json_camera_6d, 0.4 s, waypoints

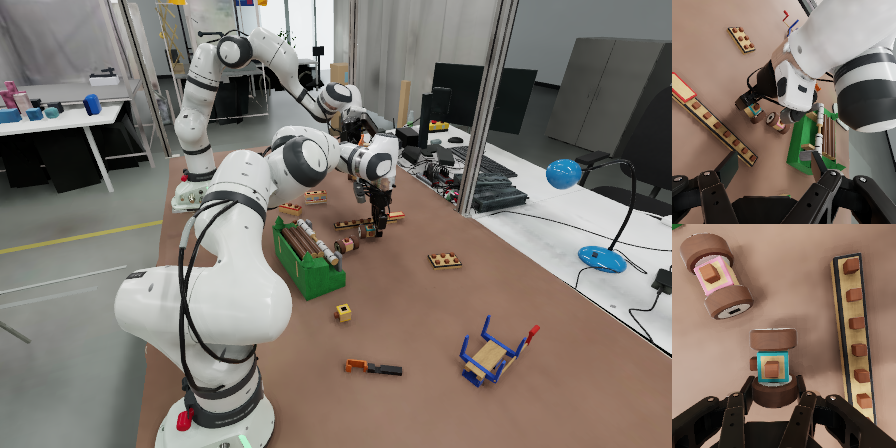R 154 23 1236, -2 87 49, -12 -49 87, 52. L 63 -229 1269, 1 92 -38, -49 -33 -81, 84. Camera 716, 0 -85 -53
{"right": {"position": [0.154, 0.023, 1.236], "rotation": [-0.993, 0.042, -0.109, -0.116, -0.487, 0.865], "gripper": 0.052}, "left": {"position": [0.063, -0.229, 1.269], "rotation": [0.874, -0.196, -0.444, -0.485, -0.329, -0.810], "gripper": 0.084}}

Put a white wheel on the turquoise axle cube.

{"right": {"position": [0.154, 0.031, 1.245], "rotation": [-0.992, 0.018, -0.125, -0.116, -0.505, 0.855], "gripper": 0.011}, "left": {"position": [0.063, -0.229, 1.269], "rotation": [0.874, -0.197, -0.444, -0.486, -0.330, -0.810], "gripper": 0.084}}
